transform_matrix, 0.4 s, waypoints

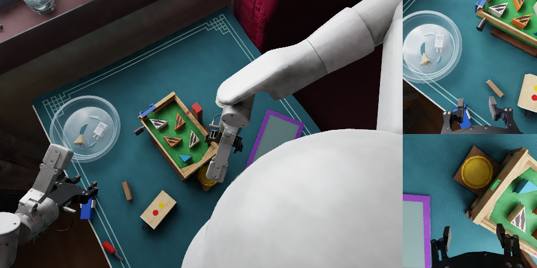R 246 -90 117, -9 12 -99, 72 70 3, 71. L 334 281 196, 32 -38 -87, -77 -64 0, 40. Camera 124 56 916, 22 -14 -97, -52 -86 0
right matrix: -0.692 0.717 -0.085 0.246 0.707 0.696 0.124 -0.090 0.149 0.026 -0.989 0.117; gripper: 0.071
left matrix: 0.551 -0.770 0.320 0.334 -0.668 -0.637 -0.384 0.281 0.500 -0.002 -0.866 0.196; gripper: 0.040

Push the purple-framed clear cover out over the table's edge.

right matrix: -0.532 0.800 -0.278 0.112 0.707 0.600 0.374 -0.152 0.466 0.003 -0.885 0.058
left matrix: 0.552 -0.770 0.320 0.334 -0.668 -0.638 -0.384 0.281 0.500 -0.002 -0.866 0.196; gripper: 0.041
